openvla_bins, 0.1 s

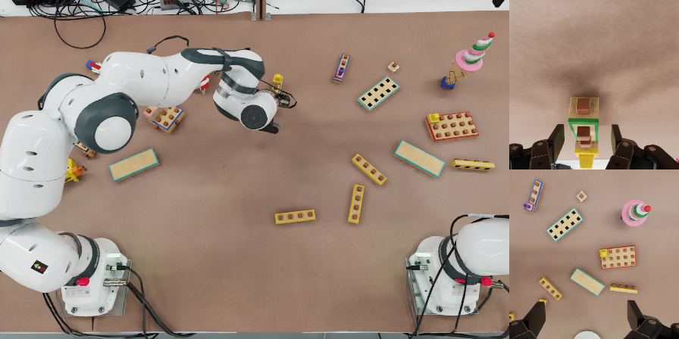R 580 -364 716, 1 43 90, 100 -4 1, 90. L 67 -276 1170, 19 -39 90, -97 -24 10, 56. Camera 1038, -1 -35 -94

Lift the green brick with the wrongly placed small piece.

128 128 128 128 128 128 255 129 127 131 128 128 128 158
